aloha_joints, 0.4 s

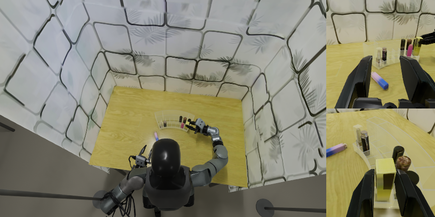R joints -50 -49 51 45 58 -25 59, 348 -129 94, 43 86 -29, 89 -45 -1, 22. L joints 36 52 -25 -37 -12 -34 18, 173 110 157, 92 -38 3, -38 -93 -1, 34. Camera -109 9 1177, 47 2 -88, 1 -100 -2
[0.629, 0.906, -0.431, -0.640, -0.202, -0.597, 0.323, 0.42, -0.878, -0.848, 0.889, 0.786, 1.019, -0.428, 1.029, 0.27]

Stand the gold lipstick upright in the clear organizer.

[0.629, 0.906, -0.431, -0.640, -0.202, -0.597, 0.323, 0.43, -0.891, -0.761, 0.890, 0.941, 1.005, -0.495, 1.083, 0.19]
